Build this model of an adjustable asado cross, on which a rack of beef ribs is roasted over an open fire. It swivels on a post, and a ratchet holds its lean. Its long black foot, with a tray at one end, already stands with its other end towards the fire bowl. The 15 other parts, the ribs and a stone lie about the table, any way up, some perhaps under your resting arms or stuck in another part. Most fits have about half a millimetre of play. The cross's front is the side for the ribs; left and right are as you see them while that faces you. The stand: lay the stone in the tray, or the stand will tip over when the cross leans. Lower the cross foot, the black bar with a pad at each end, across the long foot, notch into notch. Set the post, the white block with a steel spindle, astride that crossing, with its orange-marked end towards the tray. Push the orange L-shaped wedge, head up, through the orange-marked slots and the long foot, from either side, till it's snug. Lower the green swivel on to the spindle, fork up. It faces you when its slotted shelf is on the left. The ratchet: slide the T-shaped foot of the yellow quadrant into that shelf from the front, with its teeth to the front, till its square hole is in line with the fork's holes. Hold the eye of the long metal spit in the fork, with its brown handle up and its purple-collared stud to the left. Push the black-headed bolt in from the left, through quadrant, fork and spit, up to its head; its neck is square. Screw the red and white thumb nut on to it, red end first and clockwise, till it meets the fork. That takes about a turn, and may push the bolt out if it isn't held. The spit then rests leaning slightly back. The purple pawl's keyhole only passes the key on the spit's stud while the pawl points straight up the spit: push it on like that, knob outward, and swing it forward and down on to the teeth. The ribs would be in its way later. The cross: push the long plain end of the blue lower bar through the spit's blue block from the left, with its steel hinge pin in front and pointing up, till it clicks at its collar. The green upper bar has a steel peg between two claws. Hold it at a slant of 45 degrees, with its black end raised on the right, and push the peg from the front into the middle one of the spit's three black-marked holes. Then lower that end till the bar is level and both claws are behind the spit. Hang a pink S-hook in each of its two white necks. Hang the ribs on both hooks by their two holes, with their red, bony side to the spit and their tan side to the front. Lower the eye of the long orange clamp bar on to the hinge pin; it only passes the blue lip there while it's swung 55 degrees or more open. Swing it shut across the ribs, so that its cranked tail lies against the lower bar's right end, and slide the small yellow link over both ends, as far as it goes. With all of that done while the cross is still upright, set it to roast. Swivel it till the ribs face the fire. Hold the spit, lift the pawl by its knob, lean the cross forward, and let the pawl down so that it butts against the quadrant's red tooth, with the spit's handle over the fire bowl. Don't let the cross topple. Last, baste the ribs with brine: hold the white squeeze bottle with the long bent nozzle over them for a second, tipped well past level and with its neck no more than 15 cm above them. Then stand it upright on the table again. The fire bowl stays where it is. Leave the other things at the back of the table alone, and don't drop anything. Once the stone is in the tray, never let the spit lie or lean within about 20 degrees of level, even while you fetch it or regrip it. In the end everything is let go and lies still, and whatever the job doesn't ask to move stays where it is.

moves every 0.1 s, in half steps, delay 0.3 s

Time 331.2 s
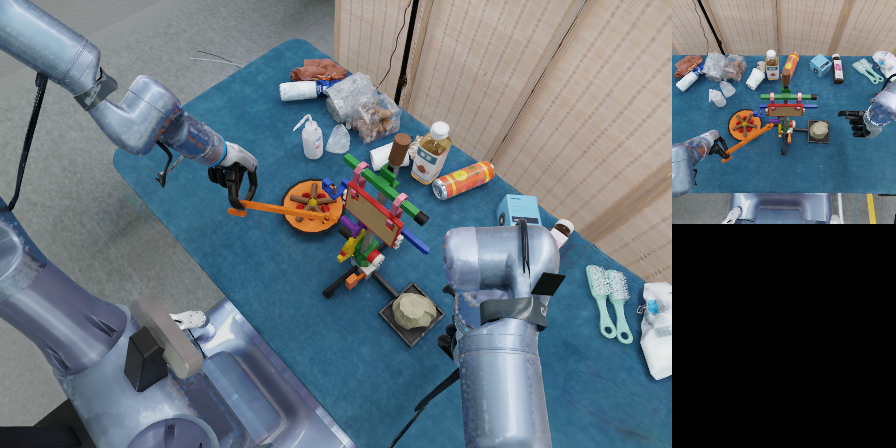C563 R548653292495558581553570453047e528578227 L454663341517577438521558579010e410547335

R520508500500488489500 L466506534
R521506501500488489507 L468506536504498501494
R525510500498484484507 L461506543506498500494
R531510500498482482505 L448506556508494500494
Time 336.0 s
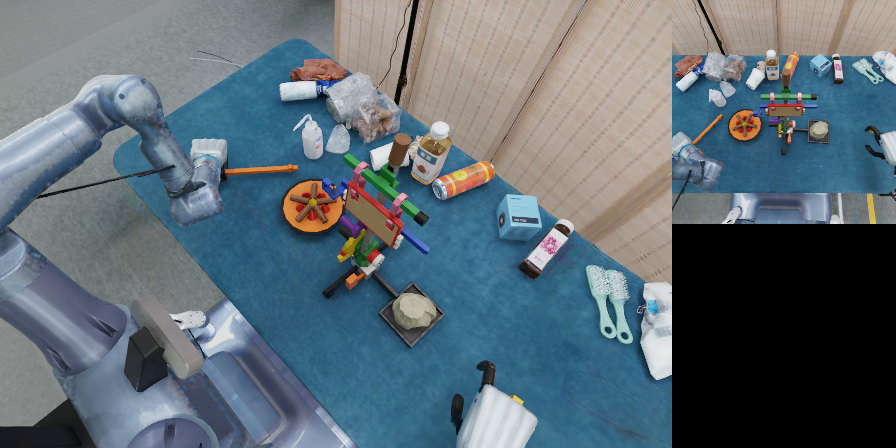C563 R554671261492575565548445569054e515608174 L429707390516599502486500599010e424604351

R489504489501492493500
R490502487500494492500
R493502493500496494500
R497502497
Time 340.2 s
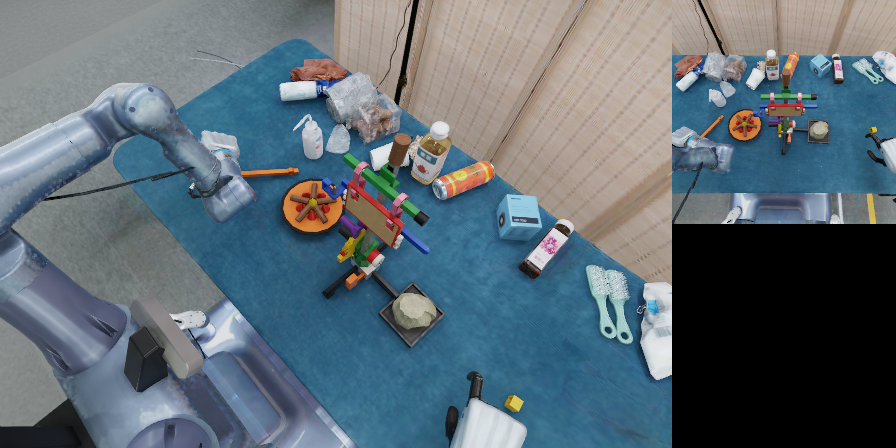C563 R551672258493576565537441572054e514610174 L430703389490599498486501599032e431603346

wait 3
L497510497
L496520496
L494520497
L497516500
L499514499
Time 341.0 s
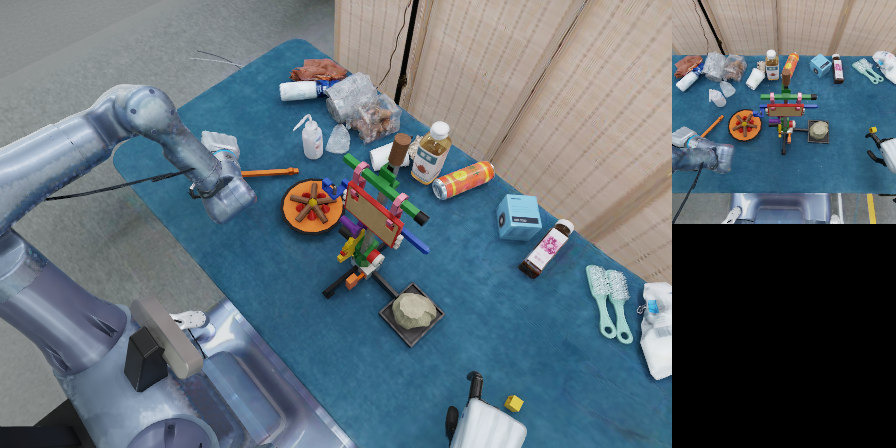C563 R551672258493576565537441572055e514610174 L429704389489599498486501599032e431604346

L497516497
L499516499
L497512503501500499477
L494512506500500500477
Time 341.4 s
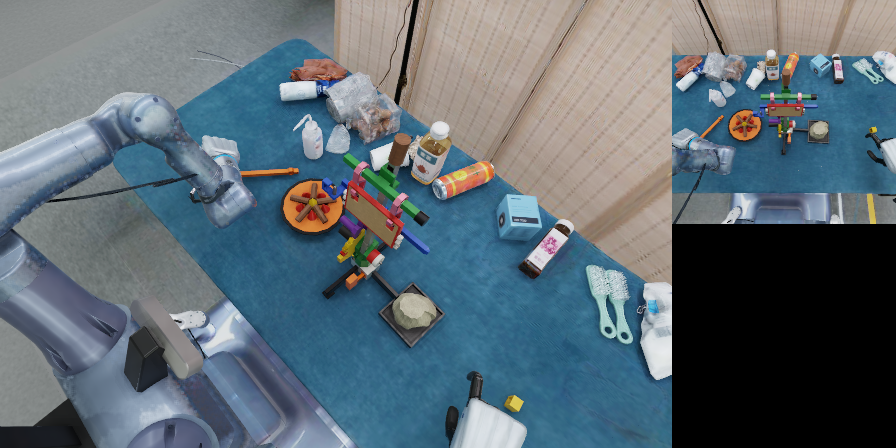C563 R551672258493576565537441572055e514610174 L429707389489599498486501599032e431607345

L494506506500500500476
L499502501500500500489
L500500500500500500493
L500500500500500500493
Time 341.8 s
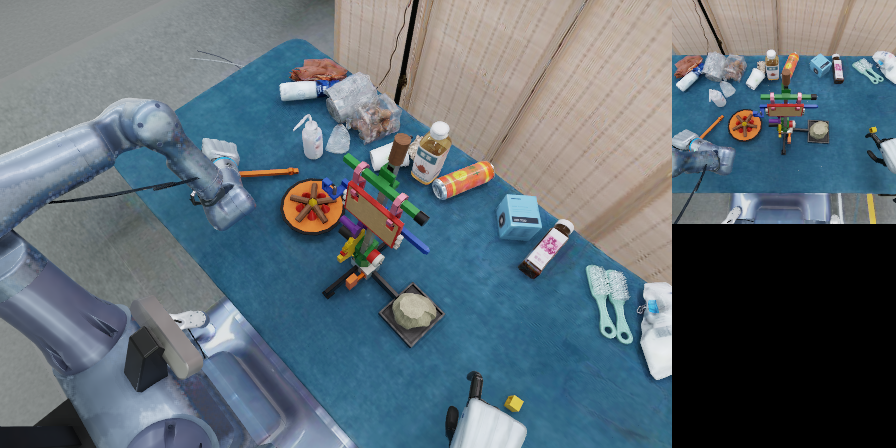C563 R551672258493576565537441572055e514610174 L428709389490599498486500599012e430610345

L500500500500500500493
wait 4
R511510503489508494491 L501472499499500499493
R521522504477514489491 L503442494497498497493
R516516501483510495500 L504448501
R518518501482510493500 L513456484490490490493
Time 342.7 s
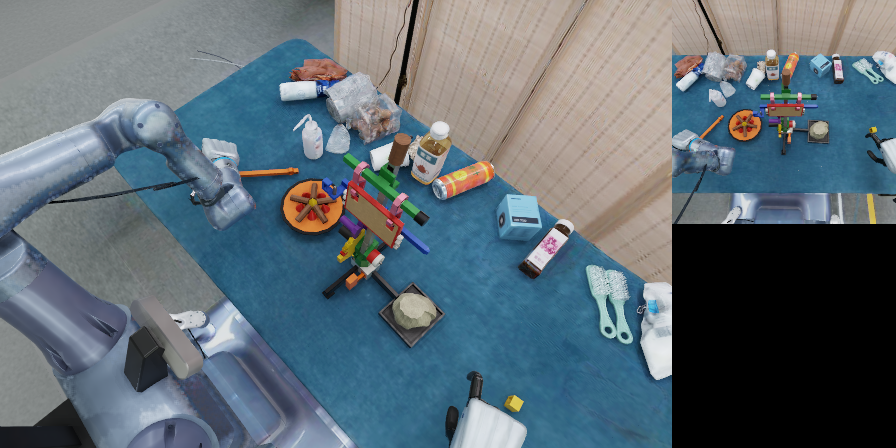C563 R551672258495577564537442573055e514610174 L428709389489599497486501599011e430608345

R525522503476514488500 L519454463479484482493
R514514505486510495500 L518462479486488486493
R516516504483510495500 L517468474484488485493
R524524504473514488500 L521466459477484480493
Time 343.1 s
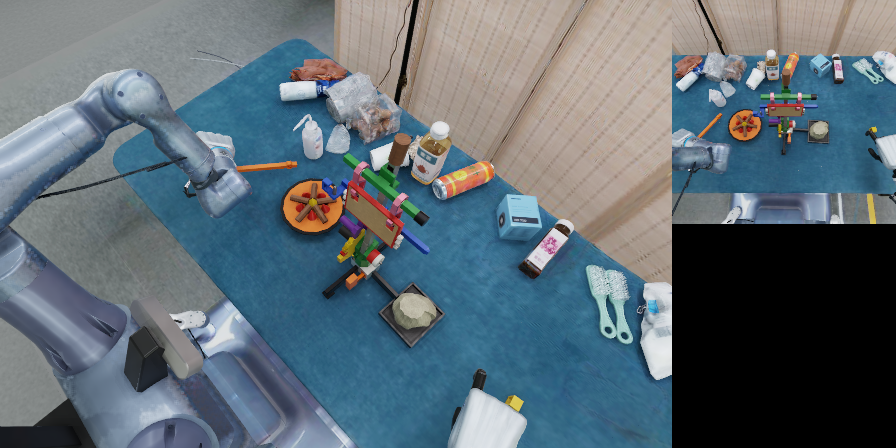C563 R555676258506585552539450578053e514608174 L429699386494599491481508598011e428598349

R526528508472516489500 L524456456474478478493
R524528510474516489500 L522456454473478479493
R524528510474516489495 L525456452474478478493
R523528511476518490495 L528456452474478478493
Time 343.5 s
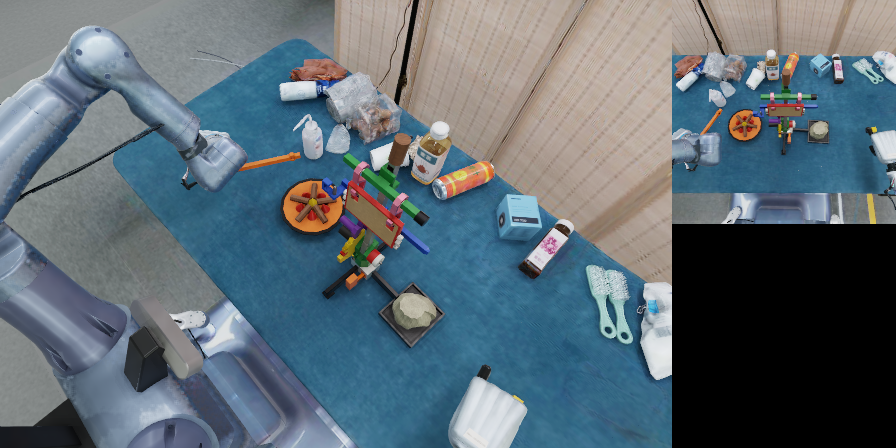C563 R560680259518592535542460581052e515609175 L433692379507597477473524593011e421587352

R523528511476518490500 L530458449474480478493
R521528512476516490500 L532458450474478478493
R513518510486510495500 L519474469483486486493
R513516507486510495500 L522474469484486487493
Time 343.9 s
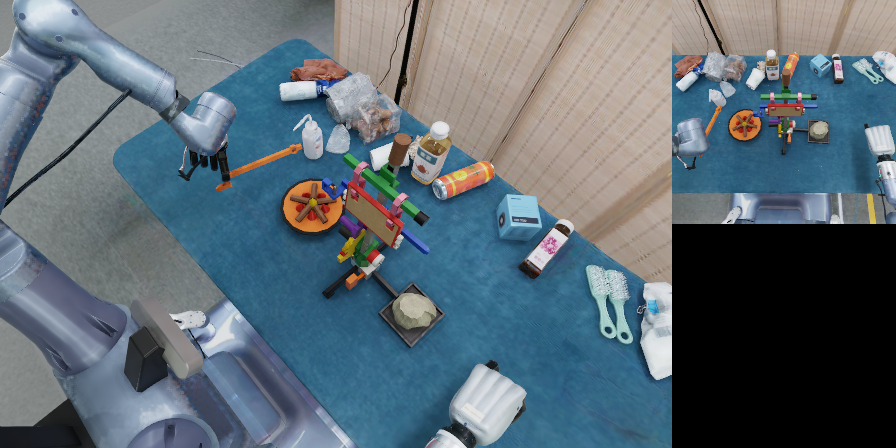C563 R566686259532594513548473583047e517614179 L438683369526589462465545582011e412577355

R523520503479514488500 L531466457480484483493
R514518508486510492500 L526470464484488487493
R513518510486510495500 L525472466484488487493
R521520504479512490500 L532468456481484485493
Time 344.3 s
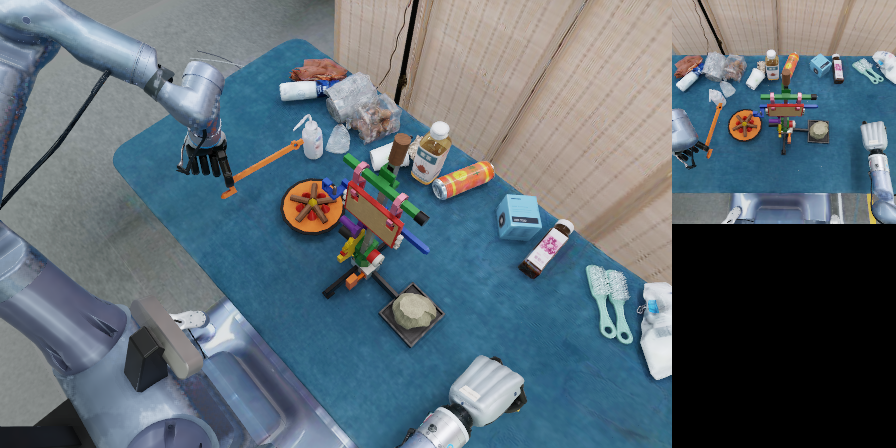C563 R570690260539592495554481582047e519620187 L443677361540579454463560571011e406573355

R516518507483510492500 L529472461484484485493
R514518508484510493495 L531472460484486487493
R520520505481512490495 L536468454481484485493
R516518507483512492500 L536468457483486486493
